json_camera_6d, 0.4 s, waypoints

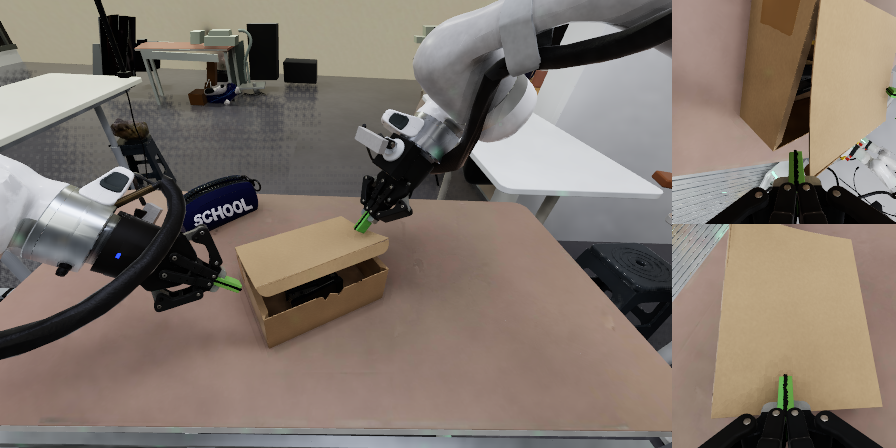R 51 3 554, -58 78 22, -48 -55 68, 0. L -156 89 433, 72 43 54, 49 -87 5, 0. Camera 484, 4 -78 -62
{"right": {"position": [0.051, 0.003, 0.554], "rotation": [-0.656, -0.289, -0.698, -0.482, -0.551, 0.681], "gripper": 0.000}, "left": {"position": [-0.156, 0.089, 0.433], "rotation": [-0.494, -0.231, 0.838, 0.489, -0.871, 0.048], "gripper": 0.000}}

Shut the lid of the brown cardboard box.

{"right": {"position": [0.052, 0.029, 0.568], "rotation": [-0.659, -0.283, -0.697, -0.476, -0.560, 0.678], "gripper": 0.000}, "left": {"position": [-0.203, -0.007, 0.482], "rotation": [-0.187, -0.479, 0.858, 0.807, -0.573, -0.144], "gripper": 0.053}}
